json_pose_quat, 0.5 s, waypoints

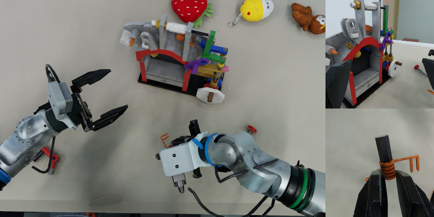R 215 -68 76, 20 55 -81, 89 25 39, 16. L 306 53 179, 46 -88 11, -89 -46 1, 81. Camera 80 -42 663, 36 0 -93, 0 -100 0
{"right": {"position": [0.215, -0.068, 0.076], "rotation": [0.076, -0.533, -0.788, -0.299], "gripper": 0.016}, "left": {"position": [0.306, 0.053, 0.179], "rotation": [0.390, 0.571, -0.345, 0.635], "gripper": 0.081}}

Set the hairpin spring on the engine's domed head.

{"right": {"position": [0.268, -0.028, 0.098], "rotation": [0.074, -0.593, -0.662, -0.452], "gripper": 0.000}, "left": {"rotation": [0.391, 0.571, -0.345, 0.634], "gripper": 0.082}}
